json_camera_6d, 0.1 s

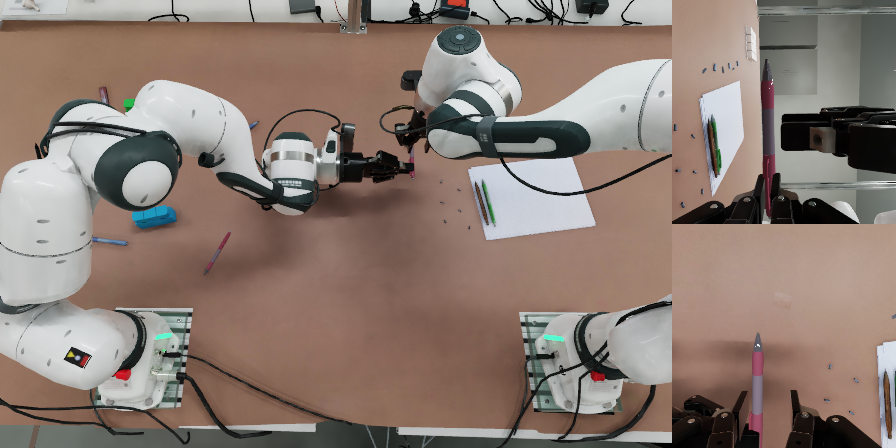R 202 -187 984, 0 32 95, 100 0 0, 39. L 179 -137 990, 100 2 0, 1 -32 -95, 9. Camera 1038, 0 -32 -95
{"right": {"position": [0.202, -0.187, 0.984], "rotation": [-0.004, -0.949, 0.316, 1.000, -0.005, -0.002], "gripper": 0.039}, "left": {"position": [0.179, -0.137, 0.990], "rotation": [0.015, -0.948, 0.317, 0.006, -0.317, -0.948], "gripper": 0.009}}

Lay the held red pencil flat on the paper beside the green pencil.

{"right": {"position": [0.188, -0.185, 0.999], "rotation": [0.014, -0.946, 0.323, 1.000, 0.016, 0.001], "gripper": 0.040}, "left": {"position": [0.178, -0.138, 0.990], "rotation": [0.014, -0.948, 0.317, 0.002, -0.317, -0.948], "gripper": 0.000}}
